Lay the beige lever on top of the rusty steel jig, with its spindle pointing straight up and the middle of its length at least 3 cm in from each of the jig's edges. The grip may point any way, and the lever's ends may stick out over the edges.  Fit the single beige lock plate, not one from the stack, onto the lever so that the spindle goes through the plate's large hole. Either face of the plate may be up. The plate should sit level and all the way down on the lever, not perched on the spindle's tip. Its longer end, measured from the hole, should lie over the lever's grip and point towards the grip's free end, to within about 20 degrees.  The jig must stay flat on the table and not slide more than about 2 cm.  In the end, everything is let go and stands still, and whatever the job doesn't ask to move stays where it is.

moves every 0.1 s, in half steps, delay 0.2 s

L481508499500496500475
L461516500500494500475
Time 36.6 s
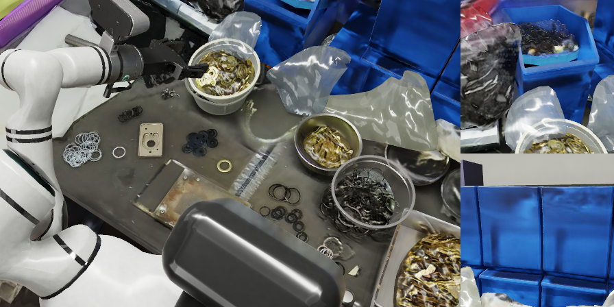C560 R618682316530525592595498469064e546676222 L482682404561556556568500426064e429673320

L442524499498490501484
L433528497497488499500
L429530497497486499500e466500457
L452520498497490499500e467496468
L452520498498492501500
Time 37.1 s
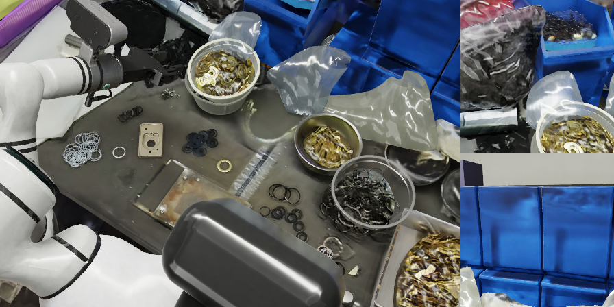C560 R618682316530525592595498469064e546676222 L470687404557557560573500431040e426674315

L443522498500490500500
L427530498498486501500
L454520497498492501500
L453518499499492498500e478494474
L442522499499490498500e474492467
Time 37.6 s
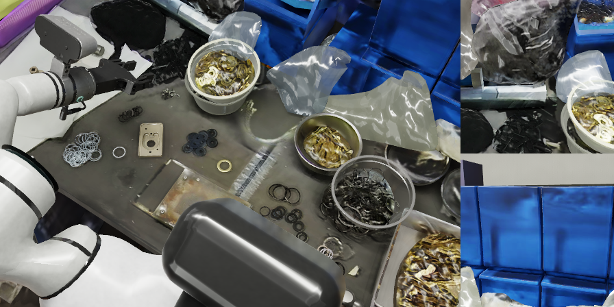C560 R618682316530525592595498469064e546676222 L456693403551558564578500438040e421673307

L423530499498486501500
L452518498498490501500
L452518498500490500500
L443524498500490500500
L426530497497486499500e479490475
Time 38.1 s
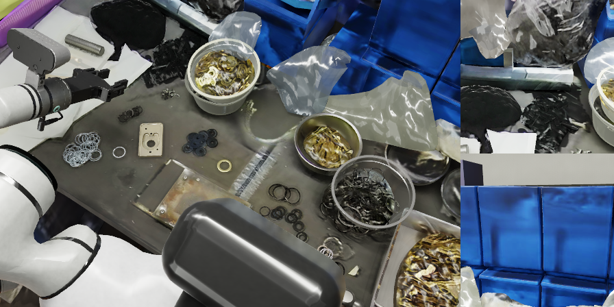C560 R618682316530525592595498469064e546676222 L443697403546558568583500444040e417672301

L455518498498492501500e480490482
L451518499498492501500
L442522499500490500500
L425528498500486500500
L454518497500490500500
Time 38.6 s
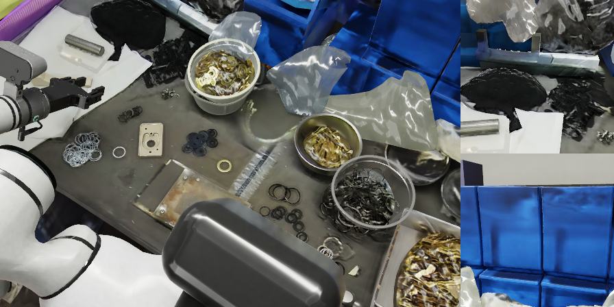C560 R618682316530525592595498469064e546676222 L430703403540559570587500451040e414670298

L452518498498490501500
L442522499498490501500e483490494
L426526499498486501500e480488493
L452516498500492500500
L460514498500492500500
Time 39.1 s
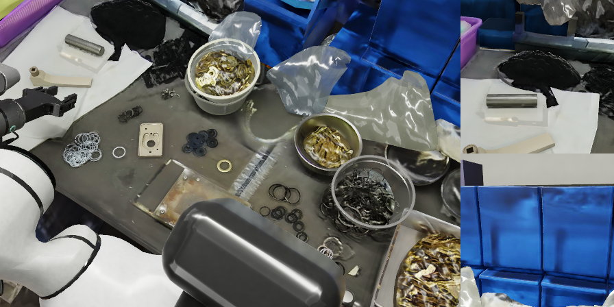C560 R618682316530525592595498469064e546676222 L415709402532560573591500460040e412669296

L456516500500492500500
L453516499500492500500
L462512499500494500500
L470508501500494500500
L478506501
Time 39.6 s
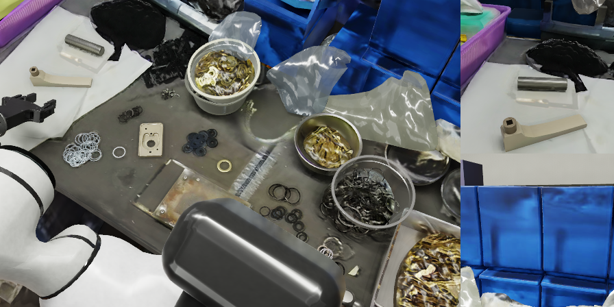C560 R618682316530525592595498469064e546676222 L404714402527560575594500465040e410668296

L482504501
L485504502500496500500
L487502501
L487504501
L486504499
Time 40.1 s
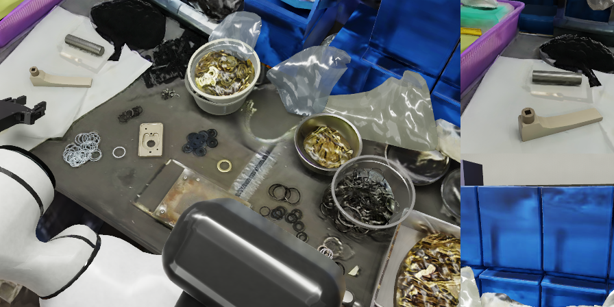C560 R618682316530525592595498469064e546676222 L399715402525560576595500469040e409667296

L487502501500498500500
L492502502
hold
hold
hold
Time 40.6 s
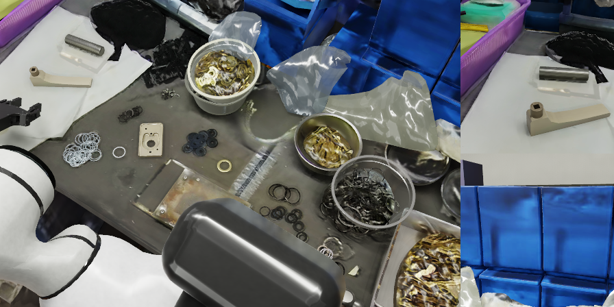C560 R618682316530525592595498469064e546676222 L397716402524560576595500470040e408667297

L493498520
L487498540500498500500
L482494561
L483496570502498499500
L486494571
L492494549
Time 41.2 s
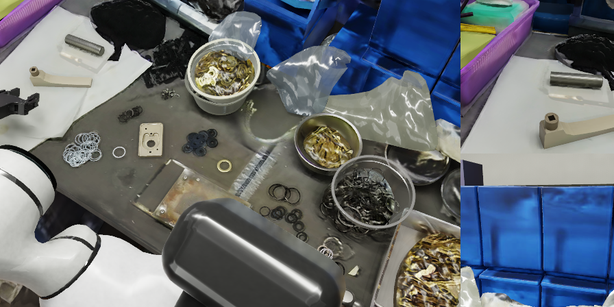C560 R618682316530525592595498469064e546676222 L394717410523561576596500471040e406665304

L499496542
L503504537
L507502535501500502500
L505504529
L506504522
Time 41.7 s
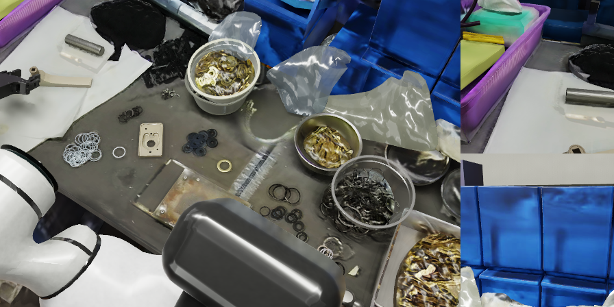C560 R618682316530525592595498469064e546676222 L392717422523560577596500472040e404662316

L504502511
L502502508
L502506511
L504504514
L506502515
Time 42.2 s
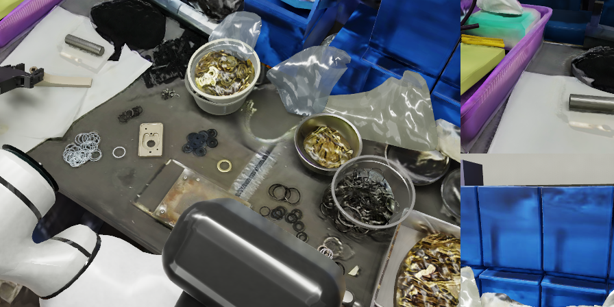C560 R618682316530525592595498469064e546676222 L393718426522560577596500472040e405661320

L505502513
L503500510
L501498506
hold
hold
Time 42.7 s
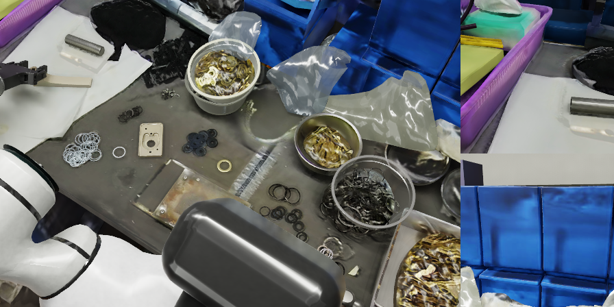C560 R618682316530525592595498469064e546676222 L394719428523560577596500472040e405660323

hold
hold
L500500500500500500460
L500502500500500500460
L500502500500500500472
L500500500500498500486
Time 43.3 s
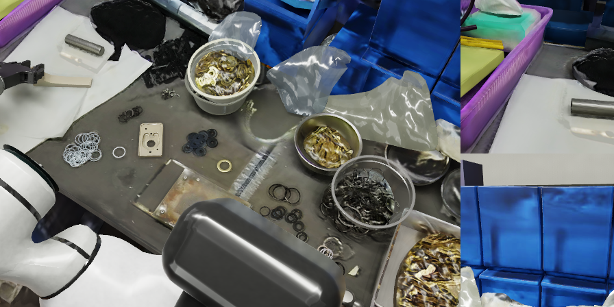C560 R618682316530525592595498469064e546676222 L394719429523560577596500472021e405660323

L500500500500500500486
L501500497500500500486
L502482496499502498490
L506464494
L525440479501510502490
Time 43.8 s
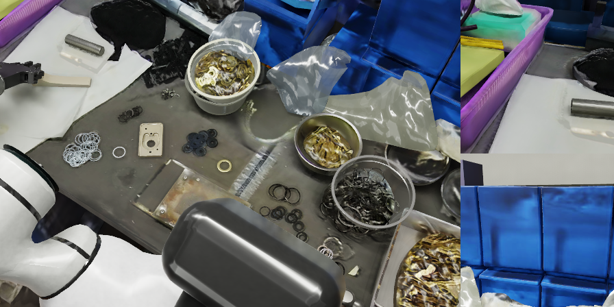C560 R618682316530525592595498469064e546676222 L394718428523560577596500472014e405660322

L544432460501516502490
L555464447498516501490
L553492448498514501490
L558508448497512499490
L535502468499506498490
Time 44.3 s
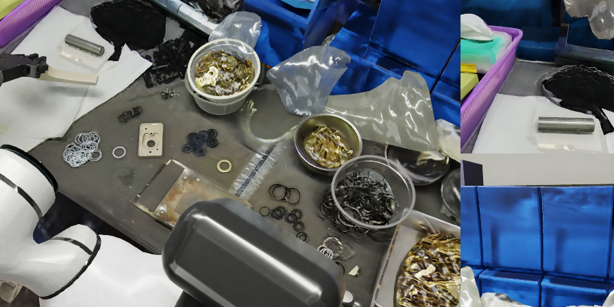C560 R618682316530525592595498469064e546676222 L404706421530560574592501462014e403661314

L535502468500508500490
L546498459500510500490
L561502450499514498490
L536502470499508498490
L536500470501506497490
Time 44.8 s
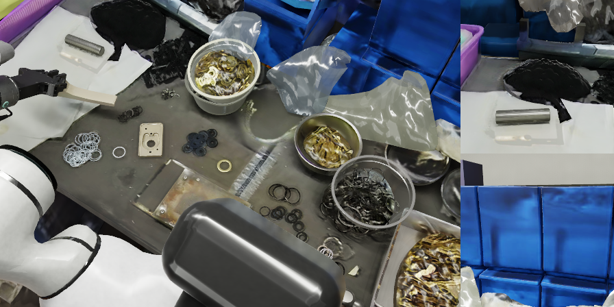C560 R618682316530525592595498469064e546676222 L415707411537561571588501453014e406665306

L547498461502510499490
L560502449499514498490
L537500469499508498490
L536498470499506498490
L547498461500510500490
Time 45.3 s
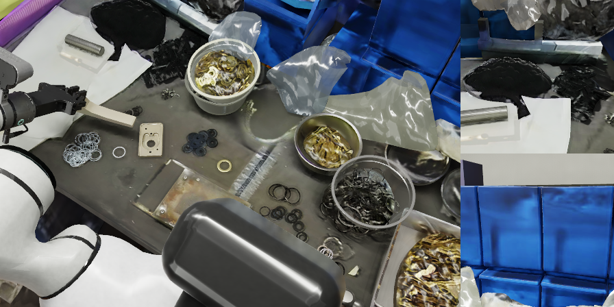C560 R618682316530525592595498469064e546676222 L426707402543560567584500445014e409668298

L560502449500514500490
L536500470500508500490
L536500470499506498490
L547498461502510499490
L560500449499514498490
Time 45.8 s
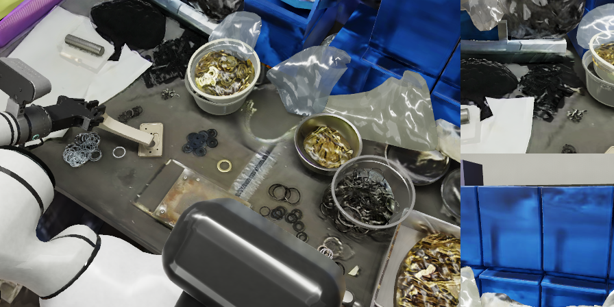C560 R618682316530525592595498469064e546676222 L436707393548561563579501439014e412669292

L536498470499506498490
L537498472499506498490e497492471
L547500461500510500490e496490465
L557498451502514499490
L532496472501506497490
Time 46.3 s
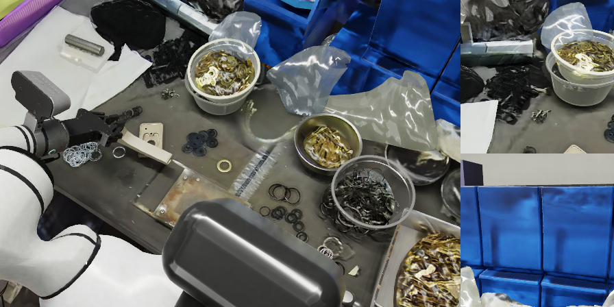C560 R618682316530525592595498469064e546676222 L448707384554561558573500432014e415669286

L536498470499506498490
L547498461500510500490e495486471
L561498450499514498490e490482464
L530496473500506500490
L532496472502506499490
